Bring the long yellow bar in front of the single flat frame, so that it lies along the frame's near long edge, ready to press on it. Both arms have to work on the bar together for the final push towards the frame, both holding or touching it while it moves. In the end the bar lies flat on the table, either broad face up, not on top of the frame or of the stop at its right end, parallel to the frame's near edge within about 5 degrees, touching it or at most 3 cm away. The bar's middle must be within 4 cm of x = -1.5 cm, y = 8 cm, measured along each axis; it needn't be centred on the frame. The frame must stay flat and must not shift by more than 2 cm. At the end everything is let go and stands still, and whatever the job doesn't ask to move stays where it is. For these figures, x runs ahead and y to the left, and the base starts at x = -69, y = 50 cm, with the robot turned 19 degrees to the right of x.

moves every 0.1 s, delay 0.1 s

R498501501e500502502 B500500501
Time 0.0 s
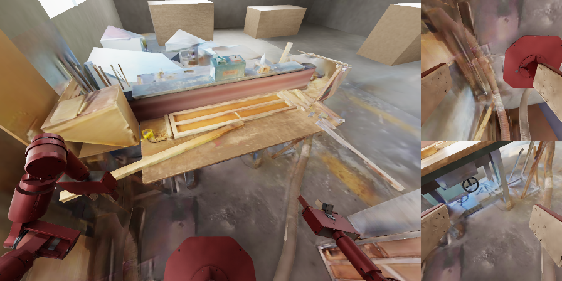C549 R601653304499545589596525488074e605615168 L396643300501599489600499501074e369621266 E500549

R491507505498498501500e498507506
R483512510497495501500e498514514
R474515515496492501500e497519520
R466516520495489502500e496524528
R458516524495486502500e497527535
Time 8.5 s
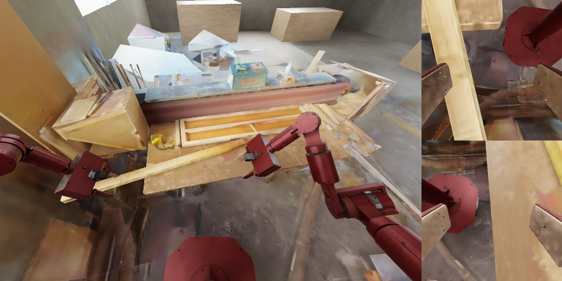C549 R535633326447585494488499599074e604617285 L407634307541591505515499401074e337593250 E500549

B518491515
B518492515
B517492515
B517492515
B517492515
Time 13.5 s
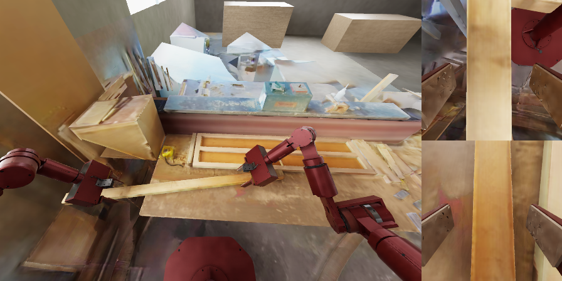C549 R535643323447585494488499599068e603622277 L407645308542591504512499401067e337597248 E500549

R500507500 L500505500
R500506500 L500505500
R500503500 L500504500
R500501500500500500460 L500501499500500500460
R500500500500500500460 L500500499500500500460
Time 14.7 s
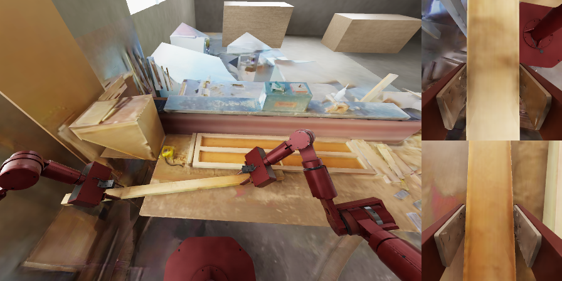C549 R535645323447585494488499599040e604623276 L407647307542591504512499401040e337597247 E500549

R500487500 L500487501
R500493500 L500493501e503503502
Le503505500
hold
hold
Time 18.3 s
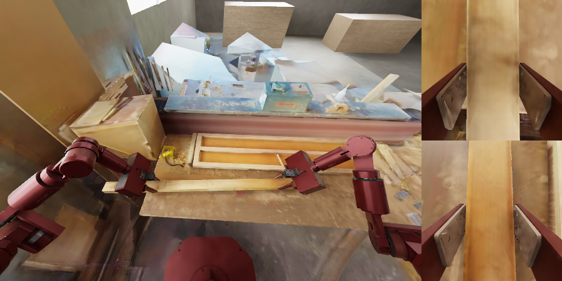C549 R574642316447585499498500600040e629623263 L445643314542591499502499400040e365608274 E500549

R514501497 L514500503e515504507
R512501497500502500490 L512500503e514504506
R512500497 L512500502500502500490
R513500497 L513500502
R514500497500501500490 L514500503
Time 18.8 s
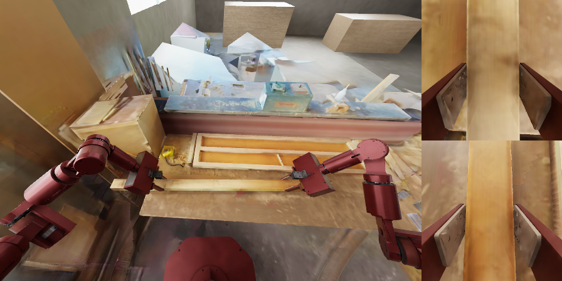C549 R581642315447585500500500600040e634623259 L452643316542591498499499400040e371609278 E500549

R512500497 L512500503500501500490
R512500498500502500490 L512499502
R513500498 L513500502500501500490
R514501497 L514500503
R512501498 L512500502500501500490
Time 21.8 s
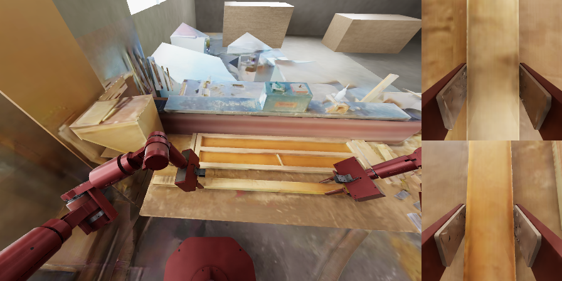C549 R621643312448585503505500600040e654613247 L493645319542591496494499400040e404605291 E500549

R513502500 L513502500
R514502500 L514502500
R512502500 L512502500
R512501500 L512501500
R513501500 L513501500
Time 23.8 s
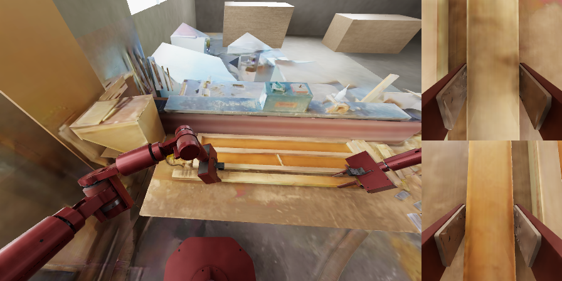C549 R640646321448585503505500600040e658606254 L512647328542591496494499400040e419594297 E500549

R500500503500501501514 L500500504500500500514
R500500501500501501514 L500499501500500500514
R500499500500500500509 L499500500500500500508
hold
hold
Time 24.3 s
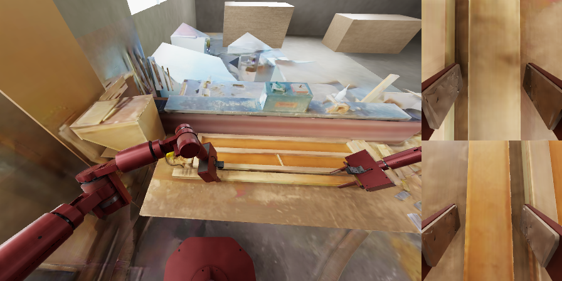C549 R640645322447585503506500600055e657606256 L511647329542591496495498400054e419592298 E500549

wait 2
R500495500 L500495500
R500490500 L500489500
R500487500 L500487500
R500486500 L500486500
R500492500 L500492500e498489506
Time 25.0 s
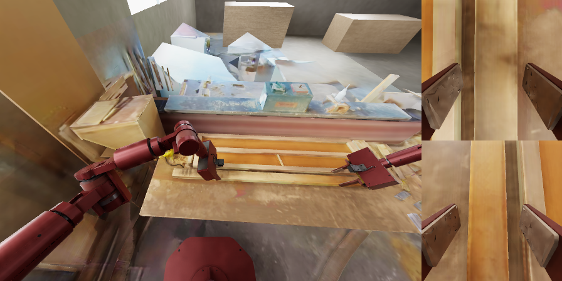C549 R639641322447585503506500600055e657605257 L511643330541591497495499400053e418590299 E500549

R500492498 L500492499e497489506
R500488497 L500488497
R500487496 L500487496
R500491497 L500491497
R500492495 L499492496
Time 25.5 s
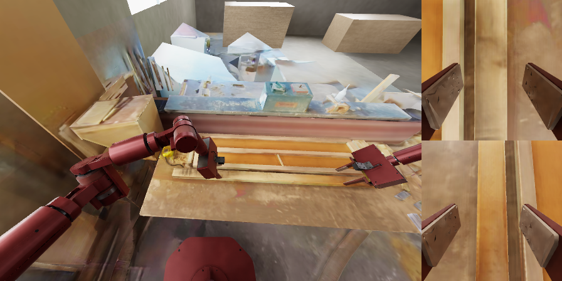C549 R639636321447585503506500600055e658604257 L511637328542591497495499400053e417586301 E500549

R499489493 L499490493
R500489492 L499489492e495489505
R500490492 L500490492e495488505
R500495495 L499495497
hold
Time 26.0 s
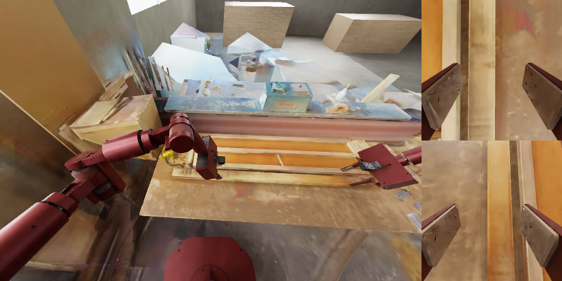C549 R639630318447585504506499600055e660603256 L511632325542591497495499400053e415583303 E500549

hold
hold
hold
hold
hold
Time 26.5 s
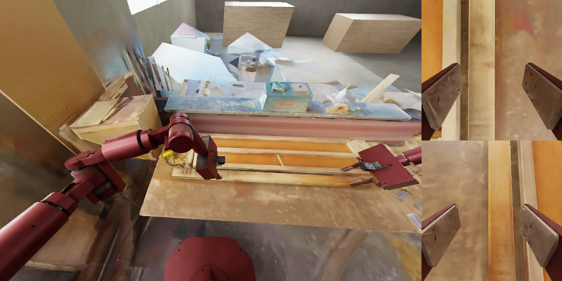C549 R639630318447585504506499600055e660603255 L511632325542591497495499400053e415583303 E500549

hold
hold
hold
hold
hold
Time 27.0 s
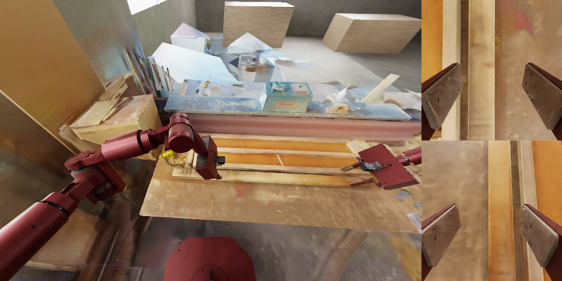C549 R639630318447585504506499600055e660603255 L511632325542591497495499400053e415583303 E500549

hold
hold
hold
hold
hold
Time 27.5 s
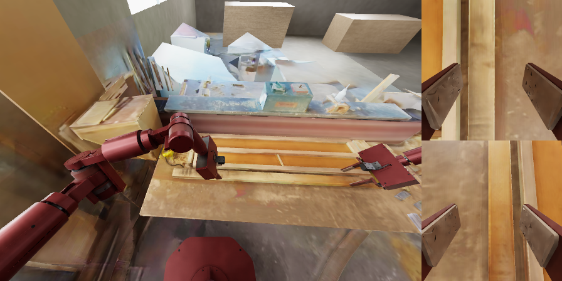C549 R639630318447585504506499600055e660603255 L511632325542591497495499400053e415583303 E500549

done
